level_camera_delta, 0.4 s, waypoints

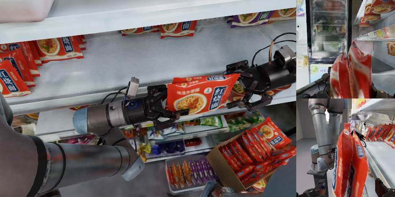R 196 405 279, -92 36 -14, -15 0 99, 88. L 87 413 258, 98 -11 15, -15 1 99, 66. Camera 511, -3 84 55, 100 4 0

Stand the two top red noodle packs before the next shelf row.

R485500498500500502460 L501497500501499497461
